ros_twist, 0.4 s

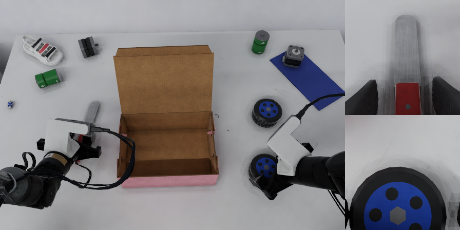R 248 -200 31, 37 34 -87, 70 -71 2, 87. L 338 244 20, 81 -12 -58, -14 -99 0, 44. Camera 5 1 706, 49 2 -87, 1 -100 -2

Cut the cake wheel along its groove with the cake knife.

right_twist: {linear: {x: 0.004, y: 0.004, z: -0.020}, angular: {x: 0.00, y: 0.00, z: 0.00}}
right_gripper: {position: 0.088}
left_twist: {linear: {x: 0.010, y: -0.002, z: -0.015}, angular: {x: 0.00, y: 0.00, z: -0.01}}
left_gripper: {position: 0.043}
